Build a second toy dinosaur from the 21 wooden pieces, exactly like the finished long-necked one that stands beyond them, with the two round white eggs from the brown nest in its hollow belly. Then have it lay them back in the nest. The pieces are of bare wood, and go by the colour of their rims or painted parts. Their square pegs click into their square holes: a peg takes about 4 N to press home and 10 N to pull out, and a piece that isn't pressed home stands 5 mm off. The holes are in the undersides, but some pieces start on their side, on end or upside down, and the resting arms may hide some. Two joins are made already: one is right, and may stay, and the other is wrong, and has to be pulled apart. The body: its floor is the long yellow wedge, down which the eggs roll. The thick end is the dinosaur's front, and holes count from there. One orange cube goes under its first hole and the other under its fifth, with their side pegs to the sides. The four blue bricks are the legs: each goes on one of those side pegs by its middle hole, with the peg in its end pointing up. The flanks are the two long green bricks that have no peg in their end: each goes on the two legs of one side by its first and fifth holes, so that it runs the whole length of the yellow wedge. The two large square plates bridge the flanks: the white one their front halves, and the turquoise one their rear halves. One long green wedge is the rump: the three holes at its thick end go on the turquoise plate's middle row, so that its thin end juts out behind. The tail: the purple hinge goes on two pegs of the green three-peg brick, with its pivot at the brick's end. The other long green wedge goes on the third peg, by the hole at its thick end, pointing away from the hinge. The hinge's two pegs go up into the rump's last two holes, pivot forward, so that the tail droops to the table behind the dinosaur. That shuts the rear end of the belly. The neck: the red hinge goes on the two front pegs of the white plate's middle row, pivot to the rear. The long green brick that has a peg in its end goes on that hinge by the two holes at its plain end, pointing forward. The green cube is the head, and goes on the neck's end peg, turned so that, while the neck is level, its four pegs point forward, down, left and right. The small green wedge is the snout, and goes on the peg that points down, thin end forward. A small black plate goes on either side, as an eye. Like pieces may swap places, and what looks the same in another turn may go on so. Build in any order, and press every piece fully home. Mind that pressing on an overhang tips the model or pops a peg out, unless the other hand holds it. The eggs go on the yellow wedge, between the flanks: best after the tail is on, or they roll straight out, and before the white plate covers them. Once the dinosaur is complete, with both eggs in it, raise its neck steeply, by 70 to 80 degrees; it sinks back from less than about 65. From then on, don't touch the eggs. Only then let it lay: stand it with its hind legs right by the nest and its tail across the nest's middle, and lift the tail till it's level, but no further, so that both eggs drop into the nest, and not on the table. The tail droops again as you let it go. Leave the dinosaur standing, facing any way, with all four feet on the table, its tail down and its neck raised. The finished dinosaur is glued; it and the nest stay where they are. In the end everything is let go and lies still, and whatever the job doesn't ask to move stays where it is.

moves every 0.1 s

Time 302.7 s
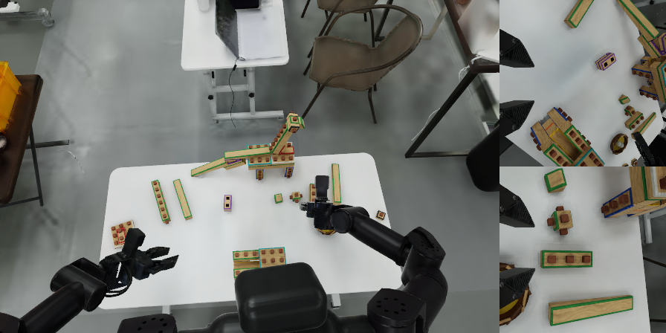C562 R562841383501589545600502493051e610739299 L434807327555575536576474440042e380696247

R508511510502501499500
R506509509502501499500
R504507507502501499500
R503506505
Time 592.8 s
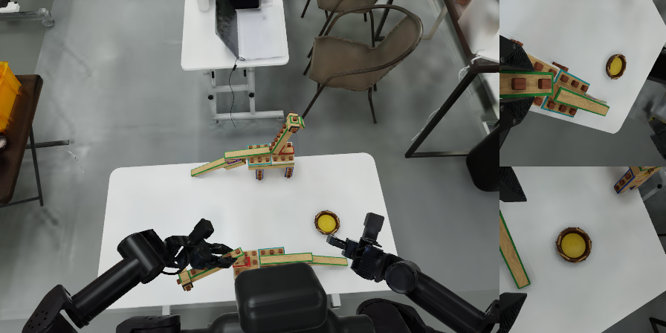C562 R581807337498590544594517470102e638721249 L485805324570571508539472412031e388728261

R504500502 L507498499512513501490
R502501500 L509498496513515500490
R501502499 L509498497513515500490
R501502499 L508502497512515500490
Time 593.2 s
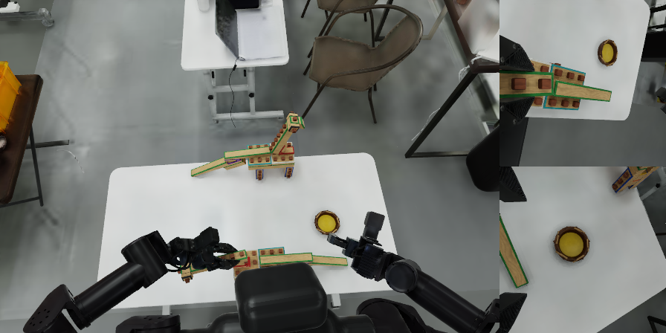C562 R581807338498590544594517470102e638721249 L488805323570571506519489402031e388728262

R502502499 L509503498512514500490
R502501499 L506507499507508500490
R502501499 L503508499503504500490
R502502499 L501508500
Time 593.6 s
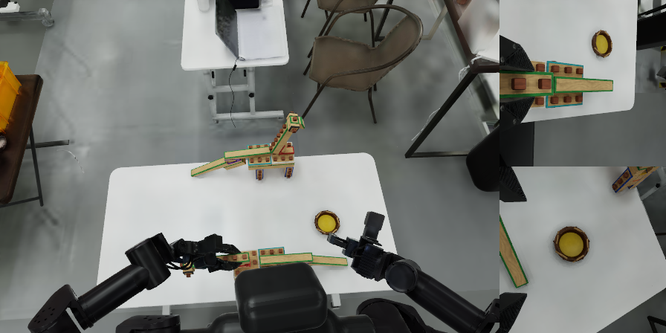C562 R581807338498590545594517470102e638721249 L490807323570571505509498400031e389729262

R502502499 L502507500
R502502499 L502507501501501500490
R501502499 L501507500
R501501499 L501505500501501499490
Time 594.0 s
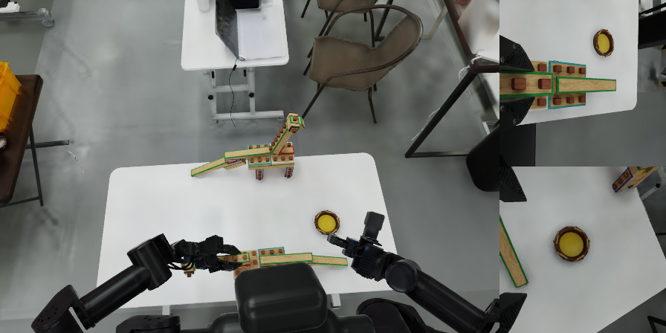C562 R581807338498590544594517470102e638721250 L490810323570571505508499400031e390731262

R502501499 L501503500
R502501499 L501502499
R501502499
R501502498
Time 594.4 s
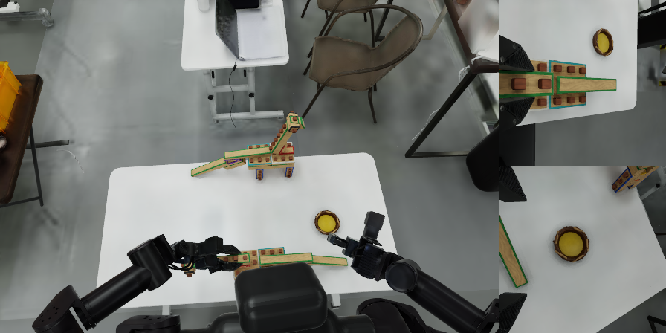C562 R581807338498590545594516470102e638721250 L491811323571570505507500400031e390731262

R501502498
R501502499
R501501499
R502501499
R502501499
R501502499
R501502499
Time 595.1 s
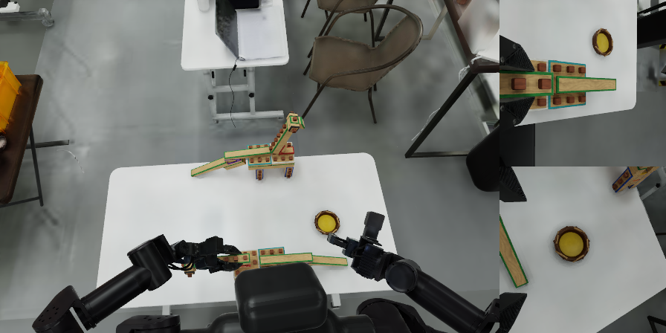C562 R581807338498590544594516470102e638721250 L491811323571570505507500400031e390731262

R501501499
R502501499
R502501499
R501502499
R501502499
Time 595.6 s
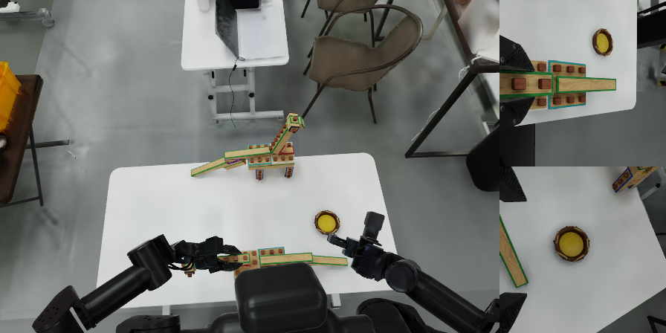C562 R581807338498590544594516470102e638721250 L491811323571570505507500400031e390731262

R501501499
R502501499
R502501499
R502502499
R501502499
R501501499
R501501499
R502501499
R501501499
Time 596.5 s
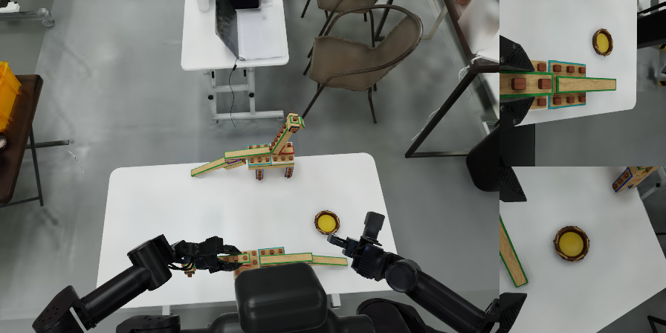C562 R582807338498590544594516470102e638721250 L491811323571570505507500400031e390731262

R501501499
R501502499
R501502499 L500501499500500501490
R501501499 L501502499
L501502499
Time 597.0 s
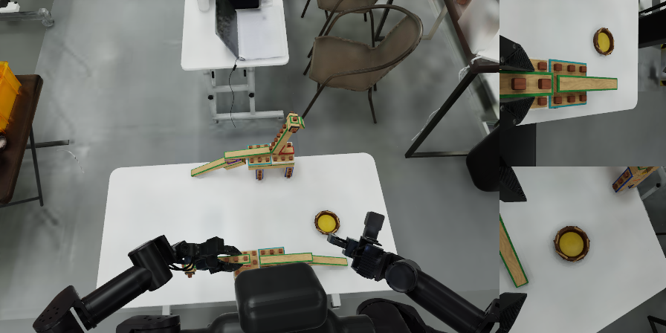C562 R581807338498590544594516470102e638721250 L491811323570571505507500400031e390732262

R501501499
R501501499 L499502501
L500502501
R501501499 L500502500
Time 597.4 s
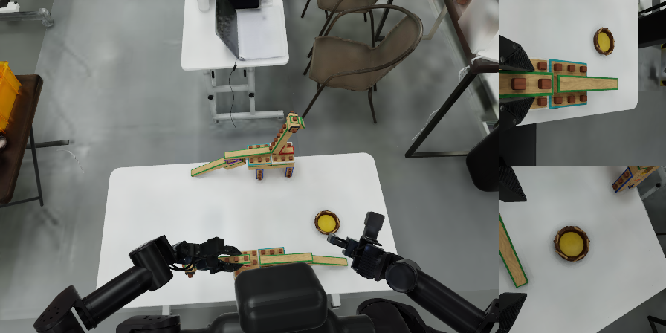C562 R581807338498590544594516470102e638721250 L491812323570571505507500400031e391732262

R501501499 L499502500
L499503501
L499503501
L499503500
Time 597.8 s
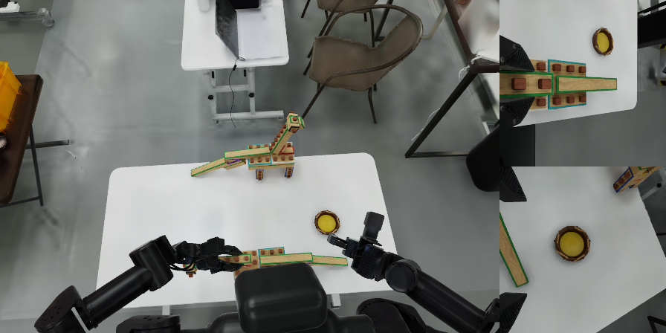C562 R581807338498590544594516471102e638721250 L492812323571570505507500400031e391732262

L500500500
hold
hold
hold
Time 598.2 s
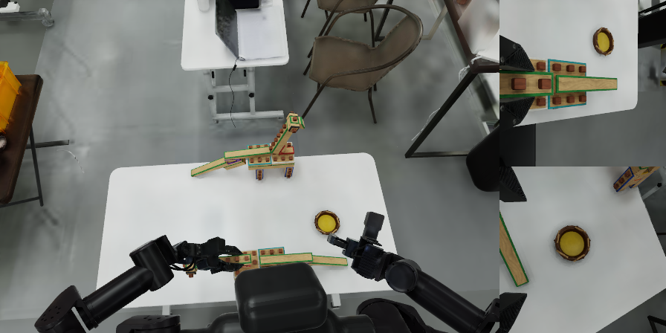C562 R582807338499590544594516471102e638720250 L492812323570571505507500400031e391732262

L498500500
L496500500
L497500500
L498501500
L500500500
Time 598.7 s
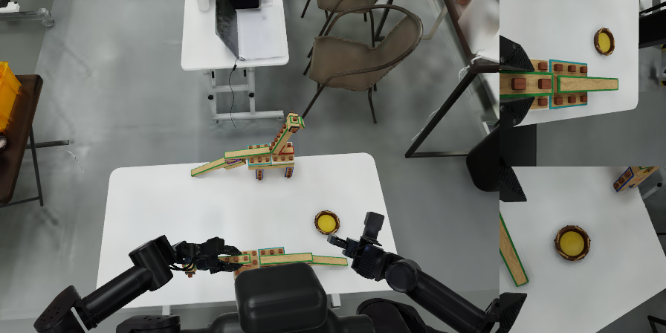C562 R582808338499590544594516471102e638720250 L491812323570571505507500400031e391732262

L500500500
L500500501
L500500502
L498500501
L497500501
L497500500
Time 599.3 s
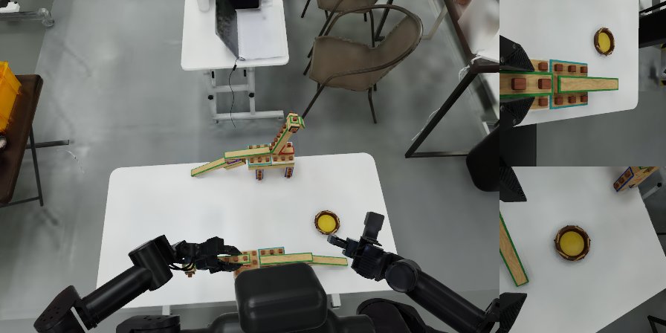C562 R582808338499590544594516471102e638720250 L491812323570571505507500400031e391732262

L498501498
L499501498
L500501498
L501501499
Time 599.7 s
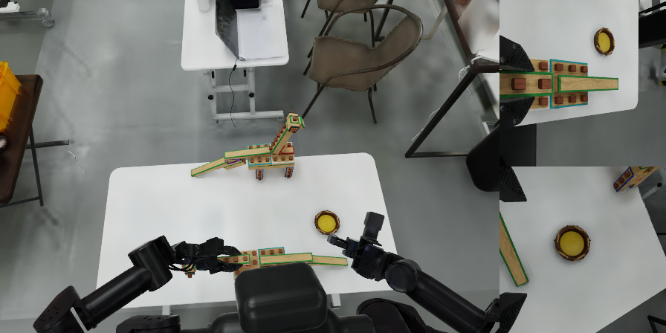C562 R582807338499590544594516471102e638720250 L491812323570571505507500400031e390732262

L501501500
L500502501
L499503501
L499502500
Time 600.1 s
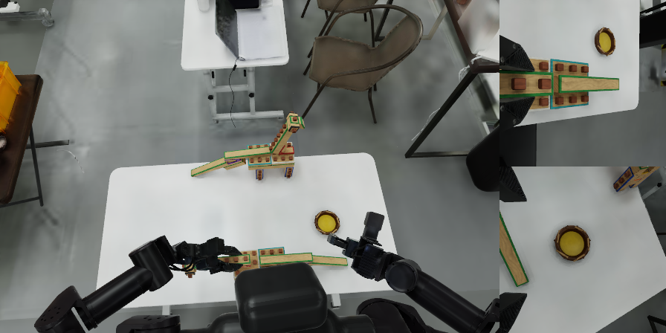C562 R582807338499590544594516471102e638720250 L491813323570571505507500400031e391732262

hold
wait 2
L498503500
L497507500
L497508499
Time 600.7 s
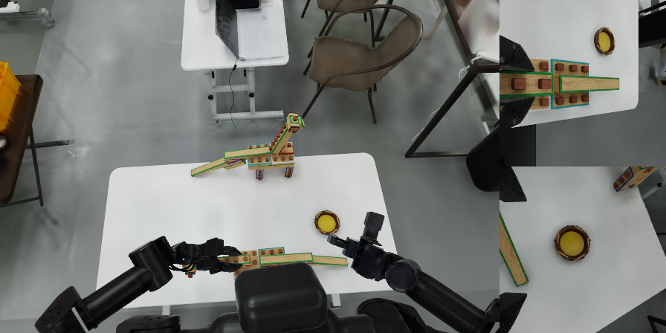C562 R582807338499590544594516471102e638720250 L491813323571570505507500400031e391733262

L497508499499500502490
L495509499
L494510499
L493510498499499502490
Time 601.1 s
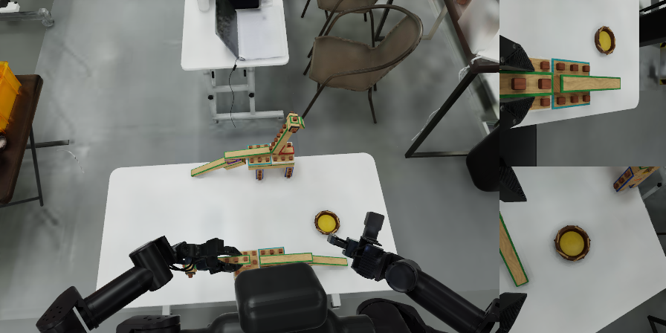C562 R582807338499590544594516471102e638720250 L491814323571571505506500400031e391733262

L492511498498499503490
L493511498498499503490
L492512498498499503490
L500500500500500500490
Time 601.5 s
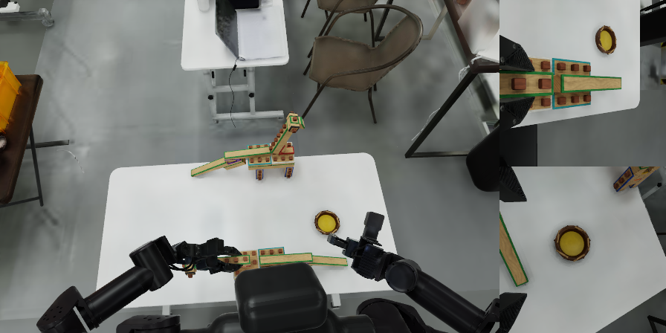C562 R582807338499590544594516471102e638720250 L491815323571571504506500400031e391733263

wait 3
L499501500500500500517
L499501500500500500517
L499501500500500500515
L500500500500500500507
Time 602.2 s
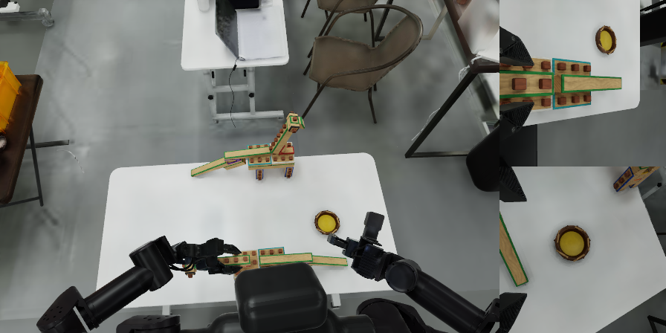C562 R582807338499590544594516471102e638720250 L491815323571571504506500400046e391733262

hold
hold
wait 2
L486487499
L473473499
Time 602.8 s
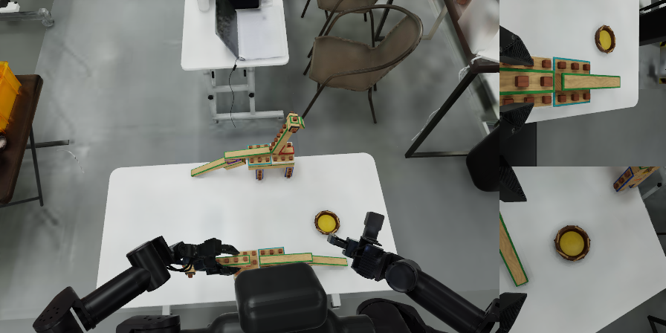C562 R582807338499590544594516471102e638720250 L488811322571570504506499400047e389729261

L462464501501500500540
L460461500501500499540
L460471500500500498540
L462481500500500497529
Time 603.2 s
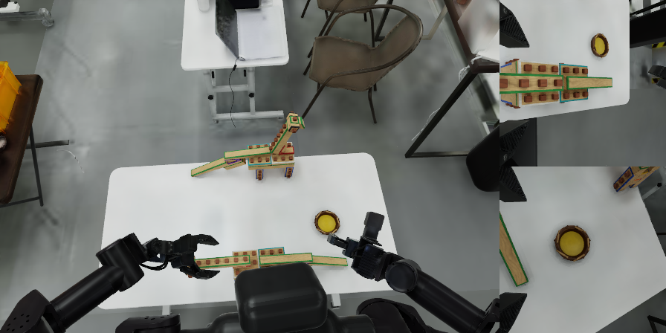C562 R582807338499590544594516471102e638720250 L474798321574567504506500400090e382713257

L464488499500499497517
L462494499500499496509
L461499499500499495500
L459504498499499496500
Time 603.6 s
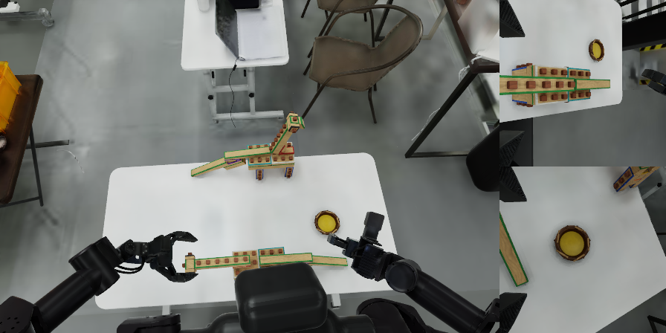C562 R582807338499590544594516471102e638720250 L459794321579562505506500400104e381706255

L463511497499499496500
L466518498499499496500
L471520497499499495500
L482514499500499497500
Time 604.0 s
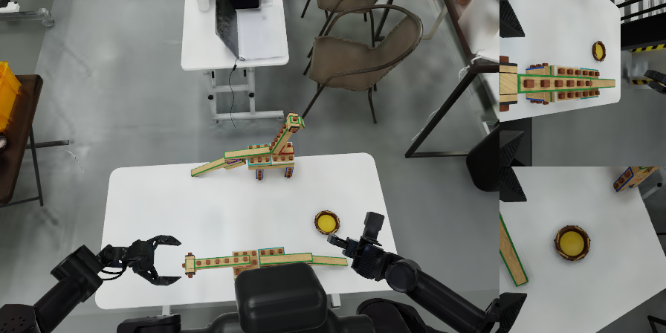C562 R582807338499590544594516471102e638720250 L447800320582557505507500400104e381710255

L488515499
L492515499500500498500
L492515499
L494513500
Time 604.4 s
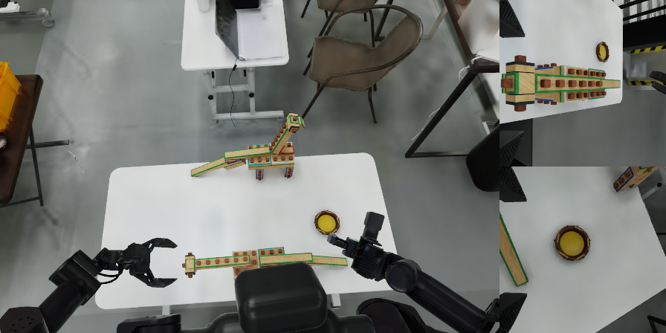C562 R582807338499590544594516471102e638720250 L443806319583556506507500400104e383716255

L495510500
L497508500
L497507500500500499500
L497506500
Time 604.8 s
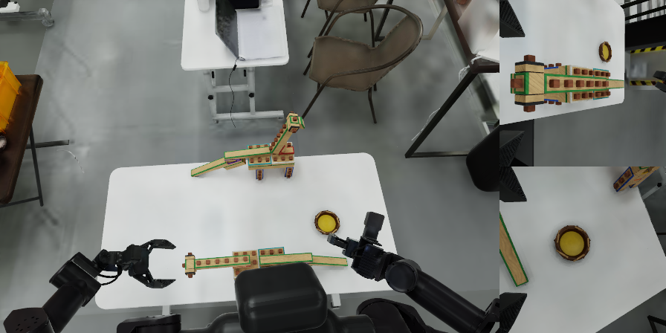C562 R582807338499590544594516471102e638720250 L441809319583555506507500400104e384719255

L497506500
L497506500500500499500
L498504500e503509498
hold
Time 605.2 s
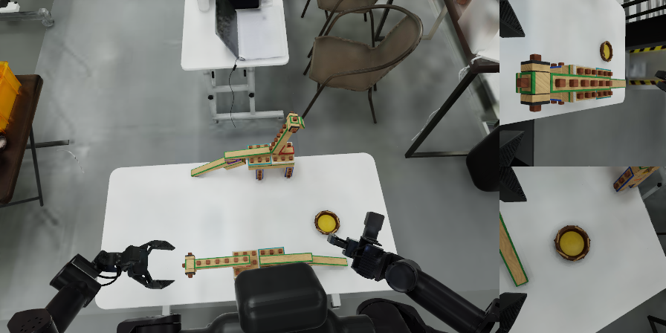C562 R582807338499590544594516471102e638720250 L440811319584554506507500400104e385722255

hold
hold
hold
hold
L511506500
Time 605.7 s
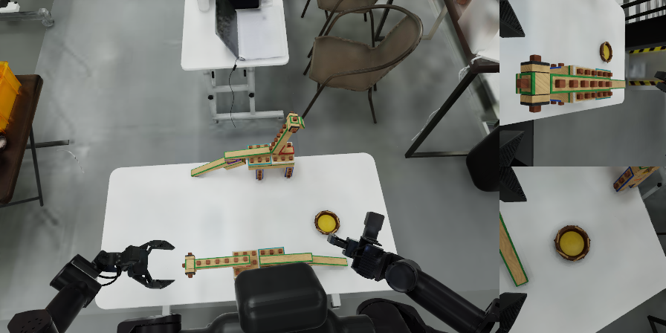C562 R582807338499590544594516471102e638720250 L441811319584555506507500400104e385723255

L519512501
L523511501
L518509501
L513506501500500498500
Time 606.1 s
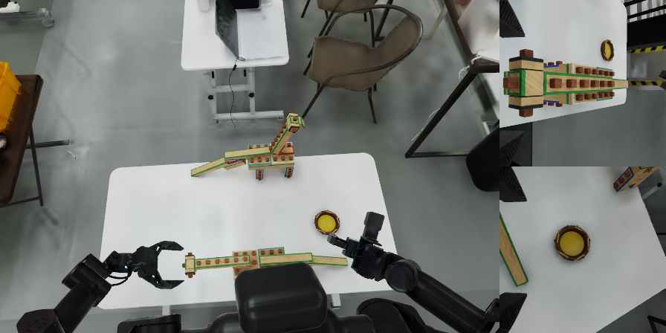C562 R582807338499590544594516471102e638720250 L447815320584555506507499400104e387726255

L511504501
L509504501
L508504501
L508504501
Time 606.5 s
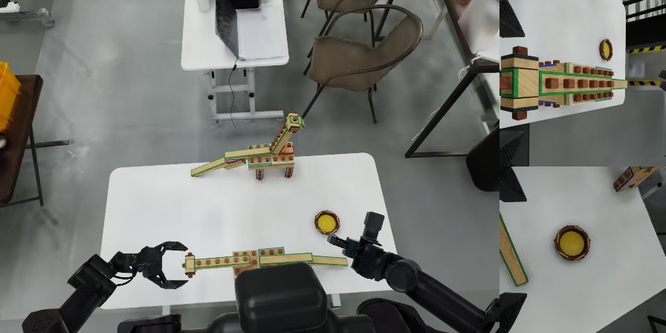C562 R582807338499590544594516471102e638720250 L451818320584554506507499400104e388729256

L508503501
L508503501
L507502501
L504501500500500500495
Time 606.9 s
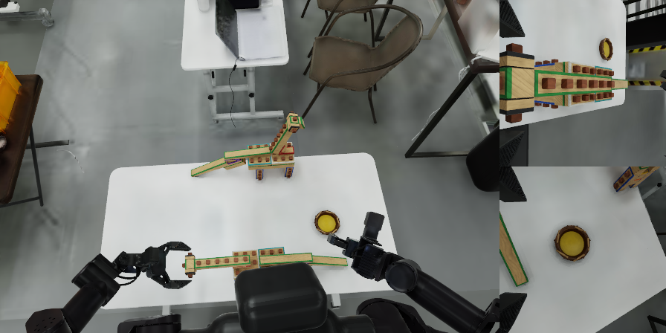C562 R582807338499590544594516471102e638720250 L453819320584553506507499400103e389730256

L502500501500500500495
L501500500500500500495
L500499500501500500494
L500499500501500500494
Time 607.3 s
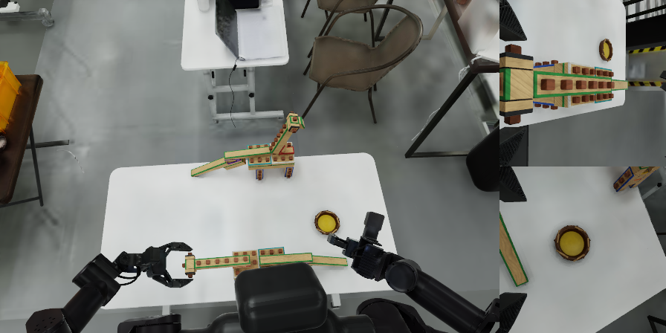C562 R582807338499590544594516471102e638720250 L453819320584554506507500400097e389730256

L500500499500501500494
L501500499500501500494
L501500501500500500494
L501499501500500500494
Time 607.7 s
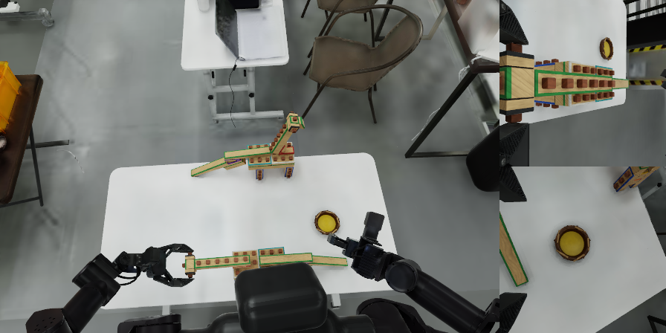C562 R582807338499590544594516471102e638720250 L453819320584554505507499400090e389730256

L501499501500500500494
L501499501500500500494
L500499500500500500494
L501499500500500499494
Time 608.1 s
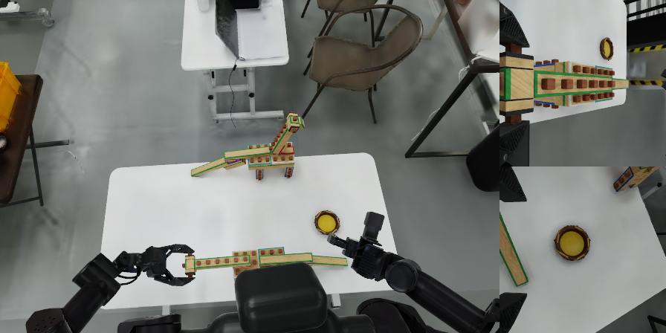C562 R582807338499590544594516471102e638720250 L453819320584554505507499400086e389730256

L501499500500500499495
L501499500500500500495
L501499500500500500507
hold
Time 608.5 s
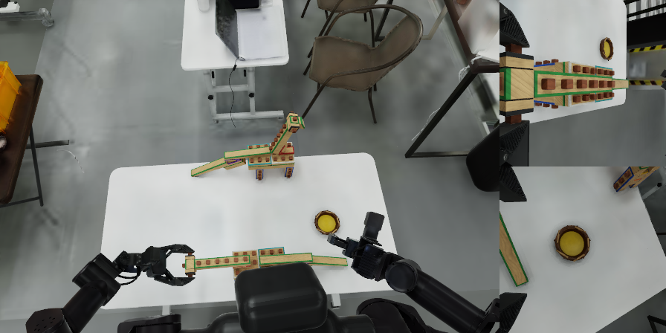C562 R582807338499590544594516471102e638720250 L453819320584554505507499400086e389730256

hold
hold
L502490500
L504480500
L509466501
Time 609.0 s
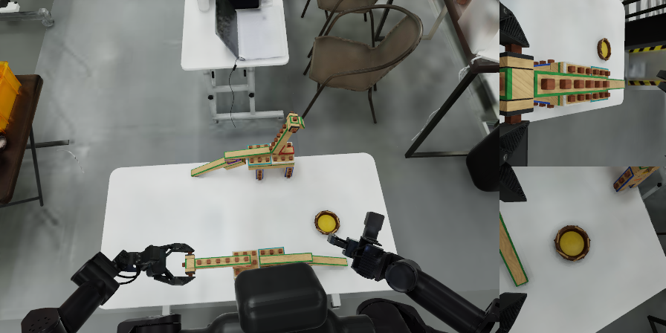C562 R582807338499590544594516471102e638720250 L454814320584554505507499400086e387726256

L513458501
L519453501
L522454500
L527456500
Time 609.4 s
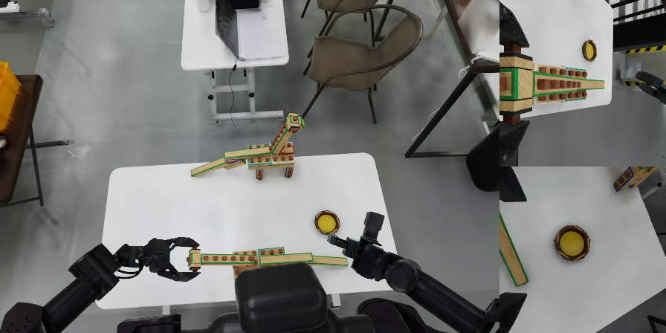C562 R582807338499590544594516471102e638720250 L462797321584554506508498400086e382713255

L530459501
L535462501
L539465501
L538471501
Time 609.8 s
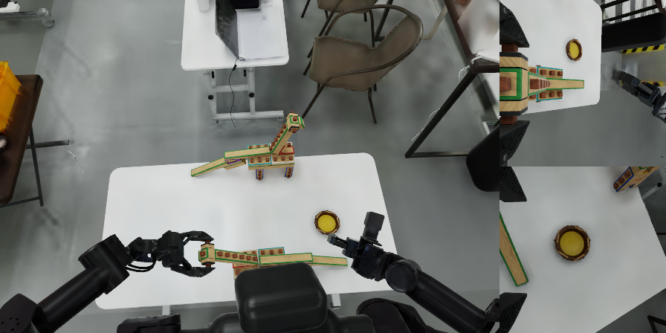C562 R582807338499590544594516471102e638720250 L475784322584554506508498400086e381707255

L536476501
L530481501
L528486501
L526489501
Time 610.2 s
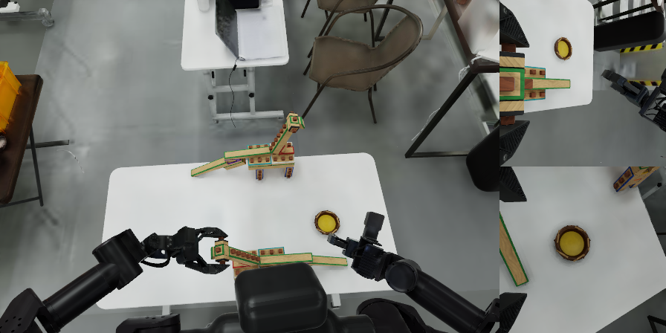C562 R582807338499590544594516471102e638720250 L486778322584554505507499400086e382710257

L524490501
L518492501
L514494500
L512495500
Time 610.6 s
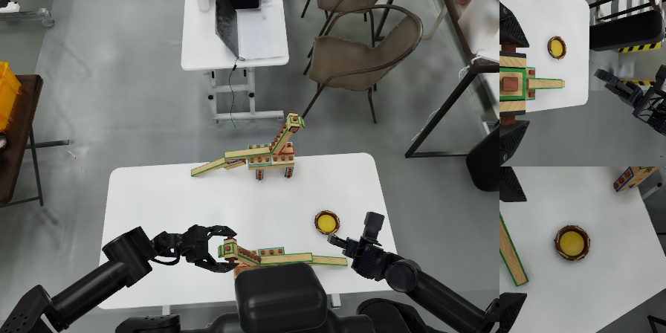C562 R582807338499590544594516471102e638720250 L493776323584554505507499400086e383715259

L511496500
L510496500
L509496500
L509497500
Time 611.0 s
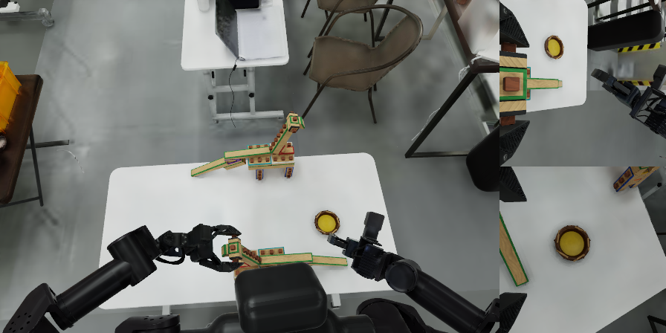C562 R582807338499590544594516471102e638720250 L496776323584554505507499400086e384717260

L509497500
L507497500
L504498500
L502498500
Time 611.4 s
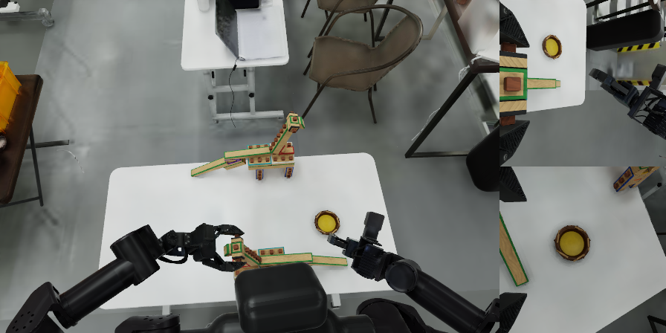C562 R582807338499590544594516471102e638721250 L498775323584554505507499400086e384719261

L501498500
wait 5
R489503498496505504500 L501499500500500500516
R478505496493510507500 L500500500500500500516
R469504500493512509500 L499501500500500500514
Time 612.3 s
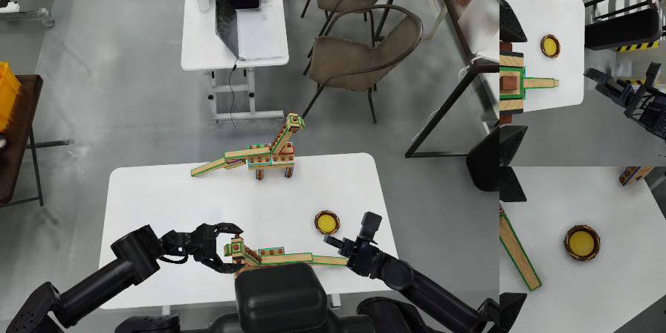C562 R577810335498593537590518461102e635727250 L499774323585553505507499400098e384718261

R466503501492513510500 L498502501500499500506
R468502501493512510500 L485496500
R471502502495511509500 L472488500
R476503500495509507500 L467488501
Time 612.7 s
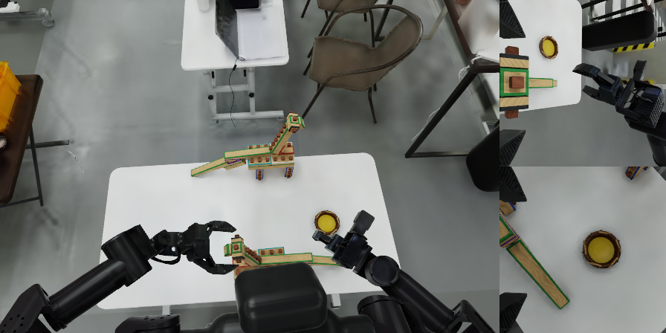C562 R566811334492596528580522444102e627740251 L493770323585552505507499400102e382711258

R472504498493511508500 L466501502496491503500
R468504498491513509500 L464512503492484503500
R463505498491513511500e477524510 L465520500490482504500
R463504499492513511500e480519511 L468524499491482504500
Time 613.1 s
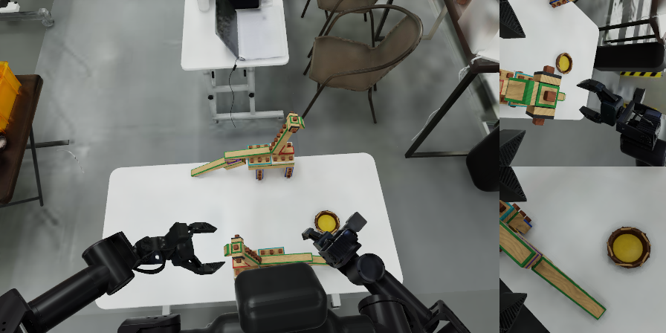C562 R554814332485597517565523428102e618750253 L481772325582555519528491404102e380696254

R465505497491513510500 L472524498491482503500
R464505496491513510500 L473524498490482503500
R464505496491514510500 L473523498491482503500
R464505496491514511500e480513509 L473522499491482502500
